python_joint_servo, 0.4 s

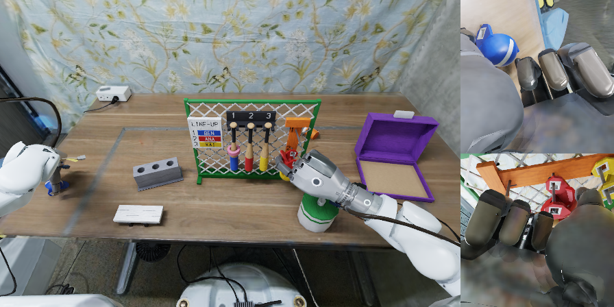R joints -86 -36 0 -116 -124 3 -41, 444 -130 150, 93 13 -34, -13 -73 -67, 42, tips -56 -135 236, -56 -191 238, -22 -139 139, -2 -145 134, 13 -153 126. L joints 58 64 17 -94 67 21 -41, 464 608 33, -32 52 -79, 85 52 1, 65, tips -60 134 219, -62 214 220, -21 151 135, -3 156 125, 14 163 110. Camera 24 20 630, 69 2 -73, 1 -100 -2
right.servo_j([-1.501, -0.628, -0.003, -2.018, -2.167, 0.045, -0.719])
right.gripper.move(0.042)
right.move_thumb(-0.056, -0.135, 0.236)
right.move_index(-0.056, -0.191, 0.238)
right.move_middle(-0.022, -0.139, 0.139)
right.move_ring(-0.002, -0.145, 0.134)
right.move_little(0.013, -0.153, 0.126)
left.servo_j([1.018, 1.119, 0.300, -1.642, 1.164, 0.372, -0.722])
left.gripper.move(0.065)
left.move_thumb(-0.060, 0.134, 0.219)
left.move_index(-0.062, 0.214, 0.220)
left.move_middle(-0.021, 0.151, 0.135)
left.move_ring(-0.003, 0.156, 0.125)
left.move_little(0.014, 0.163, 0.110)

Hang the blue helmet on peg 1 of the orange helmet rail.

right.servo_j([-1.456, -0.624, -0.018, -1.987, -2.167, 0.054, -0.721])
right.gripper.move(0.000)
left.servo_j([1.022, 1.119, 0.300, -1.641, 1.163, 0.372, -0.718])
left.gripper.move(0.067)
left.move_thumb(-0.059, 0.134, 0.219)
left.move_index(-0.061, 0.213, 0.220)
